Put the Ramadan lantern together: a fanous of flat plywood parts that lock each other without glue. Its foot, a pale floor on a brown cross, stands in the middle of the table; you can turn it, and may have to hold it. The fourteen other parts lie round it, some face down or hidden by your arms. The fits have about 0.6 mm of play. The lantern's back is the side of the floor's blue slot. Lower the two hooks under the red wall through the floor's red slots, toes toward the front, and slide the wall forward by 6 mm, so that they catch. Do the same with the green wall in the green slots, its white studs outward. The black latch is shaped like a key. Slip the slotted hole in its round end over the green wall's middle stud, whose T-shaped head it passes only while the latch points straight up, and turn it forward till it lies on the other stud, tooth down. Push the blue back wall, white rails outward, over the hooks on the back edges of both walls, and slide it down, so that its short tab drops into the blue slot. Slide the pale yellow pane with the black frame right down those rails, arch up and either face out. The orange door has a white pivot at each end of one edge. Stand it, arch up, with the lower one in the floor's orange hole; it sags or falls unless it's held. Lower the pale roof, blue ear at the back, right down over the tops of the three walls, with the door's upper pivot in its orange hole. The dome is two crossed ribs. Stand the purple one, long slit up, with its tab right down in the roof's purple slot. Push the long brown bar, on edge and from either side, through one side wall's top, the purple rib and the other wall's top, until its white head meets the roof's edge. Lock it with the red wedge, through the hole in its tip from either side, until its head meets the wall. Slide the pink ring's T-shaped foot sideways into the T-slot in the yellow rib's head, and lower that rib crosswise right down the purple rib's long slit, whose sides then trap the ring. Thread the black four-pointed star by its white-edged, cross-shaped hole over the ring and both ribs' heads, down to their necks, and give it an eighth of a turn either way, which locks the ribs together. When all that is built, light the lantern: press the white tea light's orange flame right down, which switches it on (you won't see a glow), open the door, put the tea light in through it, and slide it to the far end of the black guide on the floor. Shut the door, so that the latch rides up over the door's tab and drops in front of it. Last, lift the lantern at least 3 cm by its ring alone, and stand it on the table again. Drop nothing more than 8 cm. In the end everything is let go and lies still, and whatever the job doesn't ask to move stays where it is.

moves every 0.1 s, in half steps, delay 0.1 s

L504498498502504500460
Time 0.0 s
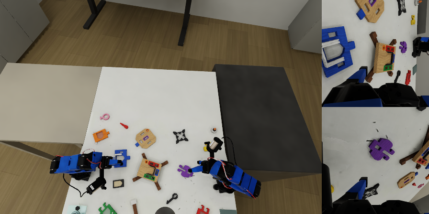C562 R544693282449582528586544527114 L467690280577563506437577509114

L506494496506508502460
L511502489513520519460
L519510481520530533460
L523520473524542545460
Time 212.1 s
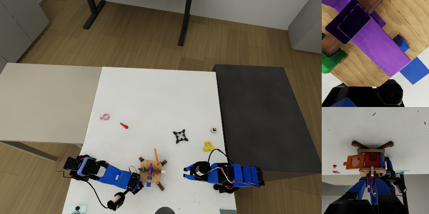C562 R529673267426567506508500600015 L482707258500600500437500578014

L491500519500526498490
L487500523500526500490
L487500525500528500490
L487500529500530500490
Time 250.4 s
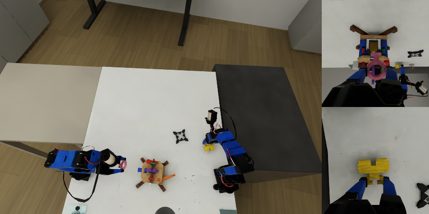C562 R563702308498600502600502509029 L470674275574567494493500400034

R498496502
hold
hold
hold
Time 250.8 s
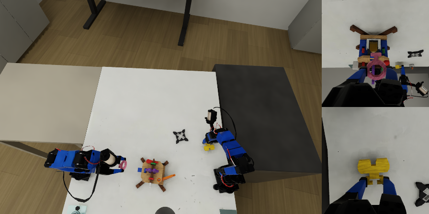C562 R563701308498600503600502510029 L470674275574567494493500400034

hold
R496500500502496500490 L502498500502502496490
R492500498506492502490 L504496500504504492490
R470482504522472505490 L512486497509510476490
R450466507534454508490 L520478495512514461490
R434456505545442512490 L524470493517516447490
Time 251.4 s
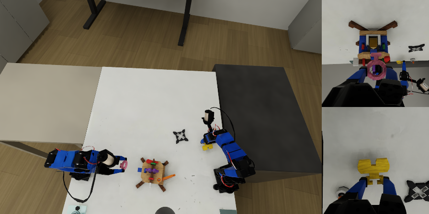C562 R558698308494599513597503525029 L472672275580560494489503401034

R426454500547436514490 L526466493521516441490
R421450492549436515490 L526464493521512441490
R421450484549438517490 L526464493523510439490
R421450476549438521490 L524470491523508441490
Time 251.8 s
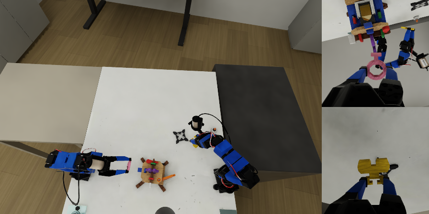C562 R539685307466584542570494571029 L478663273598516490486526405034

R420450470549440521490 L524474491523504445490
R420450460549442525490 L524476491523500445490
R421450452548444528490 L522478491523498445490
R425454444546446528490 L522474491521494445490
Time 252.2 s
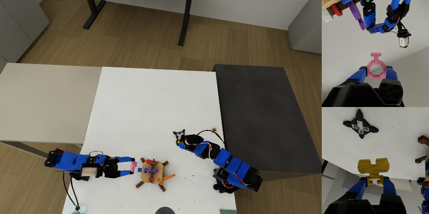C562 R524675300435561546541476588029 L482655272596476488500543410034

R427458438544448528490 L523470489519492445490
R432456427544450532490 L528474491516490453490
R436454421542452538490 L532486492510490465490
R446454423536460536490 L532492498505494478490
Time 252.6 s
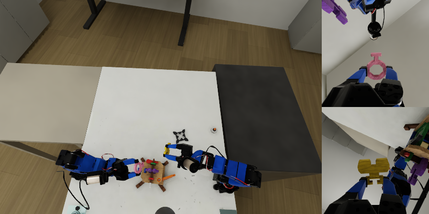C562 R508663286408525531515451586029 L488650270583445489521549416034

R454456426530466534490 L532498500501494488490
R472470455517480523490 L520498503502496494490
R489488479507492510490 L508498506
R496496492504498504490 L502498504
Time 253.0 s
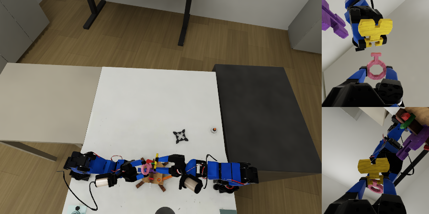C562 R501656273401503513509439579029 L493650269579440489525548416034

hold
L498498504
L498498504
L498498504
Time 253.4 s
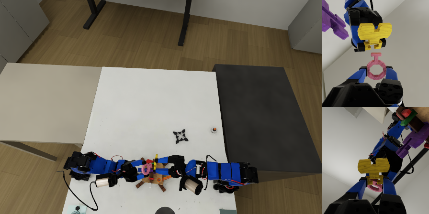C562 R500656272401502512508438578029 L494650269579440489525548416034

hold
hold
hold
hold
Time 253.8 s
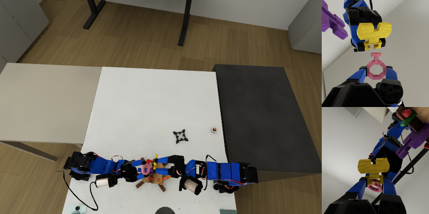C562 R500656273401502512508438578029 L493650269579439489526549417034

L502498504504496498490
L502496506506492496490
L504498506504494498490
R500502498500500498490 L506500504
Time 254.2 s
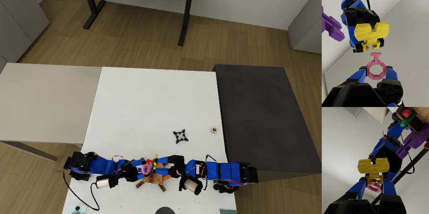C562 R500656273401502512508438578029 L494650269578438490529550419034

R500500500 L504502502
R502498498 L504502504
R502496498 L504504504
R500496498500500500490 L502504504
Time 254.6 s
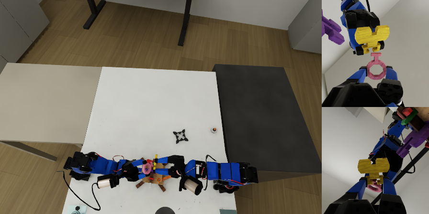C562 R500656272401502512508438578029 L495650269578439490529551419034

R500494498 L502502506498500500490
R502498498 L502500506
R502498498 L502502504498500502490
L502502504
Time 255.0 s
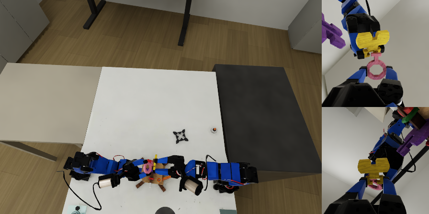C562 R500655272401501511508438578029 L495651270579439491530551419034

R502496498500500500490 L502502504
R502496498 L502504504
L502502504
hold
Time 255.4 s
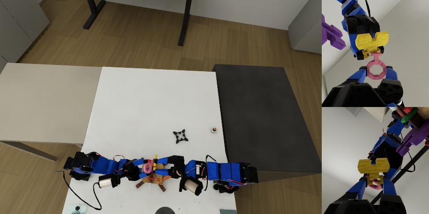C562 R500655272401501511508438578029 L495651270579439491530551419034

hold
hold
L502502496502500502490
R500500500 L502502492504500504490
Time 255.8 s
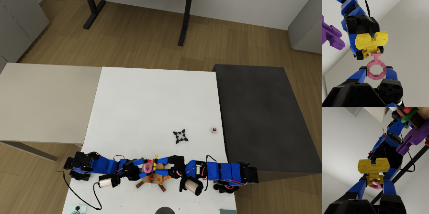C562 R500655272401502511508438578029 L495651270579439491530551419034

R500500506 L502506492504500504490
R500498508500504500490 L501510490502502506490
R501498510 L499510490502502506490
R501498510 L500508492502502506490
R501498510 L501508490502502506490
R501496510 L501508490502502506490
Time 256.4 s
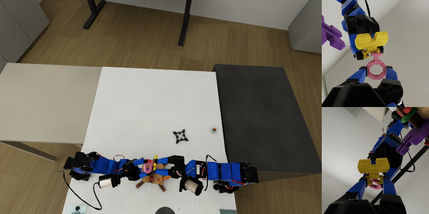C562 R500655272401502511507438578029 L495651270579439491530551419034

R501496510500504502490 L499510490502504506490
R501496510 L499510490502504506490
R500498508 L499508490502504506490
R500498508 L499506490
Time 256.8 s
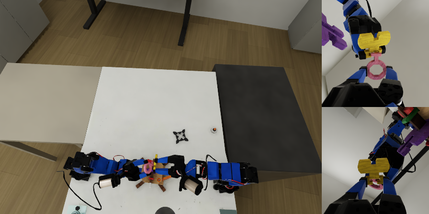C562 R500655272401502512508438578029 L495651270579440490529551419034

R500496508 L500506492
R500498504 L500506492
R500498504 L500506492
L500506492
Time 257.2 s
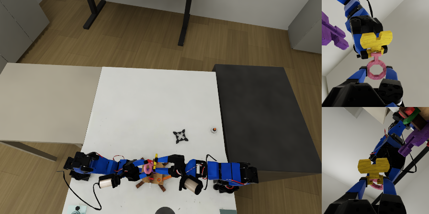C562 R500655273401502512508438578029 L495652270580441490529552419033

L500502494
L500502496
L500502496
L500502496
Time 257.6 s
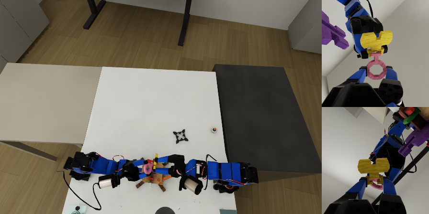C562 R500655273401502512508438578029 L495652270580441490528552420033

L500502496
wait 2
L502498498502500498490
L502494500502498496490
L502494500502498504490
L502496498503500512490
L502496500503500514490
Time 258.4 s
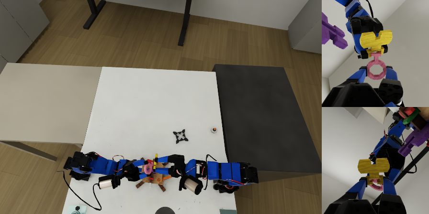C562 R500655273401502512508438578029 L495651269582444490528555421034

L504496502503498512490
L502496502503498512490
L502498504501498512490
L504496504501498512490
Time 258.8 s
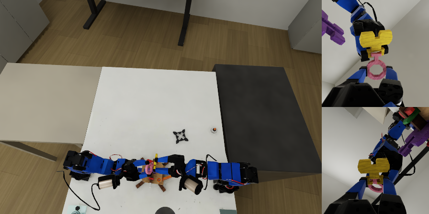C562 R500655273401502512508438578029 L496651269587452489522559422034

L506496504503498516490
L506498504501498516490
L504498506501498516490
L504492506501498514490
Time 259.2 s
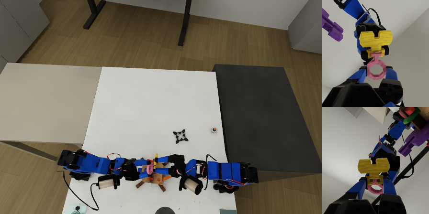C562 R500655273401502512508438578029 L497651269593465488514563423034

L506488504501498512490
L506488504
L504490504500498508490
L502492504501498514490
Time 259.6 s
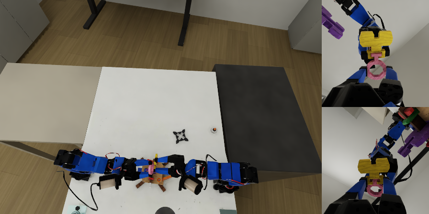C562 R500655273401503512508438578029 L498651269596473488508564424034

L504490504501498512490
L506490504501498512490
L506490504503498514490
L504488504503498514490
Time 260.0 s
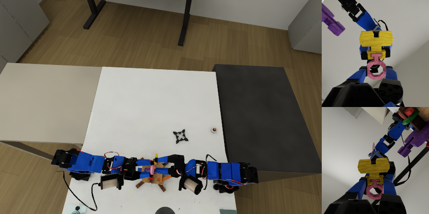C562 R500655273401503512508438578029 L499651269598486488500566425034

L500488504500498506490
L500490504
L500492504
L500490504
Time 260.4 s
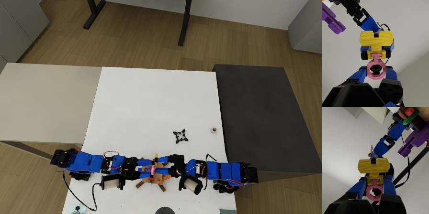C562 R500655273401502512508438578029 L500650269599492488496567426034

L500490504
L500490504
L500494504
L500494502
L500496502
L500496502
L500496502
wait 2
L500502500500500500514
L500502498502500500513
L500506498502500500511
R500502492 L500508498500500502500
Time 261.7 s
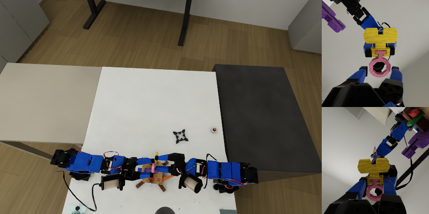C562 R500654274401502514510438578028 L500650268599492487496567426044

R500502494 L500508498
R500502494 L500508500
R500500496 L496504502
L492500502500500498500
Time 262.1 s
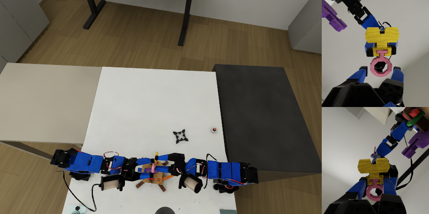C562 R500654274401502514510438578028 L500651268599493486495567426045

L480506503502500502500
L466508506
L454518508503500514500
L448534509506500530500
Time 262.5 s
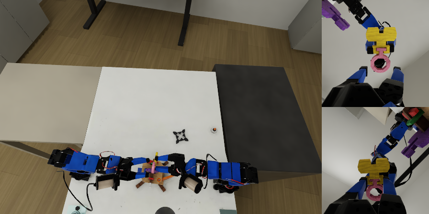C562 R500654274401502514510438578028 L495652269599495486493567426045

R498510498494500498490 L443538511506500542500
R496516496486498499490 L439546511509500554500
R493516490464496504490 L439552511509500558500
R491516488444496507490 L441554511509500562500
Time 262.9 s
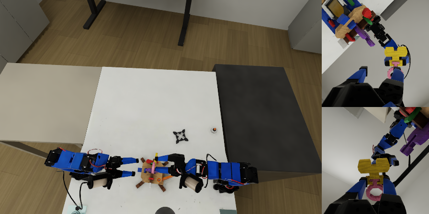C562 R500655273401500513511449585028 L481664270591539487464562430045

R491516490434496509490 L448542509509500552500
R490518493429496512490 L456536508506500542500
R492520494444496509490 L474524505503500526500
R496522498462498504490 L488510503503500510500
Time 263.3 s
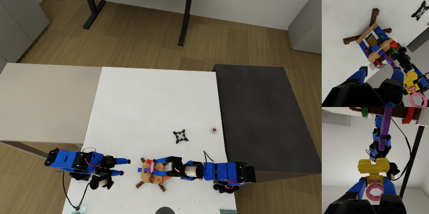C562 R498657272401497511511491599028 L472672272575566490446551433045

R498518500480498501490 L496502502
R498514500494500498490
R498508500
R500506498
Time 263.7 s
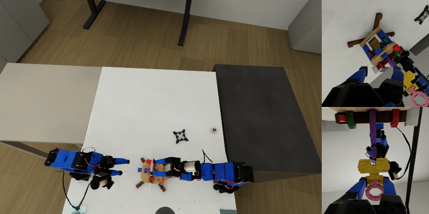C562 R498659271401496510510503599028 L471673272572568490444549433045

R500506498
hold
hold
hold
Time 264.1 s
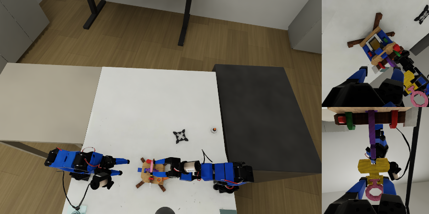C562 R498659271401496510510504599028 L471673272572568490444549433045

hold
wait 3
R500504502
R498508504498502498490
R498508504
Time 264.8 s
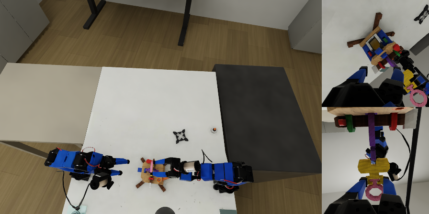C562 R498660271401497510510504599028 L471673272573568490444549433045

R500506506496502500490
R500508506
R500512504
R500512504
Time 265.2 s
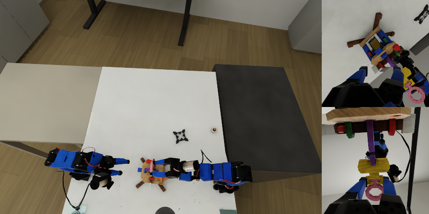C562 R498662271401498510510506599028 L471673272573568490444549433045

R500512502
R500512504
R500510504
R500510504
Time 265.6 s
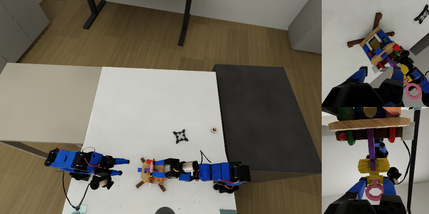C562 R498664271401498510510506599028 L471673272573568490444549433045

R500512502
R500510504
R500510504
R500506502
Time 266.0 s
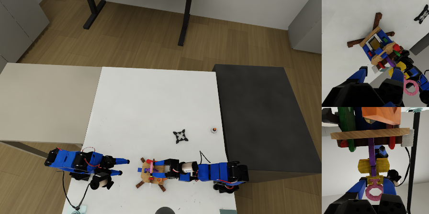C562 R498666271401498510510506599028 L471673272573568490444549433045

R500502504
hold
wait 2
R500504502
R500510502
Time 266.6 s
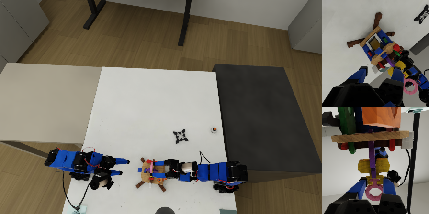C562 R498667271401498510510506599028 L471673272573568490444549433045

R500512504
R500512504
R502510504
R502510506
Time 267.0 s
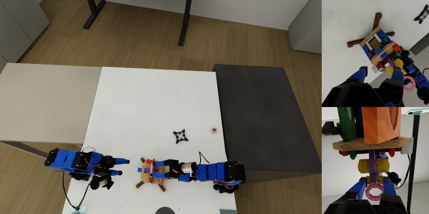C562 R498669271401498510510506599028 L471673272573568490444549433045

R500508506
R500510504
R500510504
R500510504
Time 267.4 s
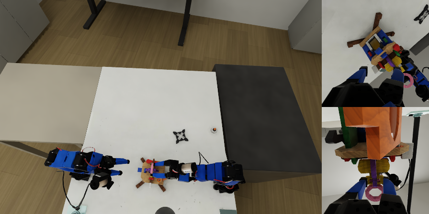C562 R498671271401497510510506599028 L471673272573568490444549433045

R500508504
R500506504
R500504504
R500506504
